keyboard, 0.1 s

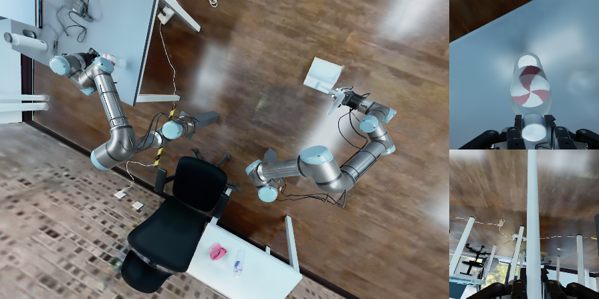R 335 1260 40, -78 46 42, -38 17 -91, 18. L -1046 952 237, -29 90 31, -72 0 -69, 31. Camera 1954, -24 93 -27, 97 25 0

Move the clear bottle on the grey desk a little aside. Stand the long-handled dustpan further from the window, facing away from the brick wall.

R> f4 x18 L> f2 x31
